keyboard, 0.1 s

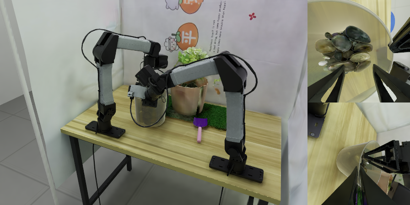R -35 522 1001, -27 65 71, 13 -71 69, 7. L -35 541 1084, -7 95 -31, -60 -29 -75, 63. Camera 676, 0 47 88, 100 0 0

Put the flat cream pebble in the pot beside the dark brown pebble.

R> x5
